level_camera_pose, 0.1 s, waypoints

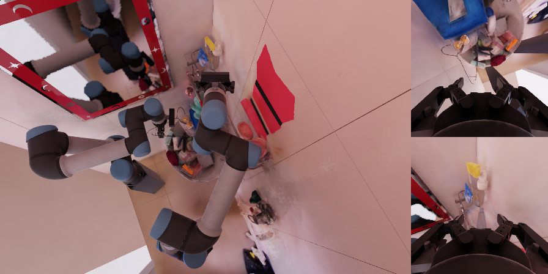R 41 809 462, 5 64 77, 100 -4 -3, 84. L -230 1214 402, -2 100 0, 3 0 -100, 85. Camera 1527, 0 96 27, 100 0 0
R510702366505564577600496497084 L443804350498600500503500400085

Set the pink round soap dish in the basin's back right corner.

R510701363505564577600498495085
